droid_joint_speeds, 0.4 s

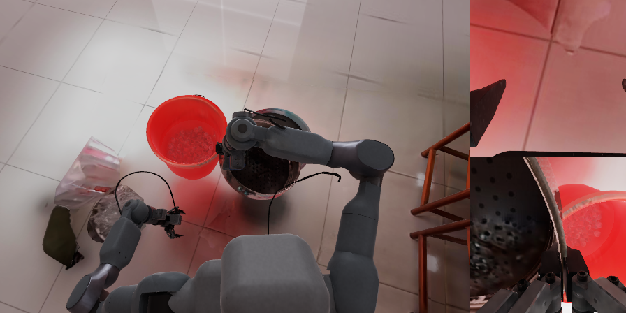R joints 33 71 -58 94 -8 13 -77, 489 88 490, 23 23 -95, -2 97 23, 3. L joints 65 -37 -7 -81 8 -12 66, 294 294 101, -5 -53 -85, -100 9 0, 101. Camera 43 53 1464, 41 -1 -91, -3 -100 0

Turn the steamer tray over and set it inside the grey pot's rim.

[0.11, 0.06, -0.31, -0.27, 0.01, 0.28, 0.17, 1.00, 0.00, 0.00, 0.00, 0.00, 0.00, 0.00, 0.00, 0.00]
